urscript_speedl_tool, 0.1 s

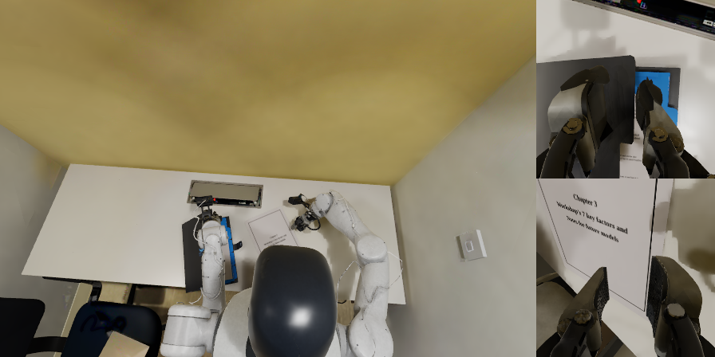R 139 1301 353, -55 80 -25, 73 60 33, 30. L -261 1200 383, -23 76 61, 97 12 22, 20. Camera 1362, 0 90 43, 100 0 0

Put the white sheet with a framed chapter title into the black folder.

speedl(in_tool([-0.014, 0.050, 0.065, 0.01, 0.00, 0.02]), a=5) # right
rq_move(191) # right
speedl(in_tool([0.000, 0.000, 0.000, 0.00, 0.00, 0.00]), a=5) # left
rq_move(219) # left
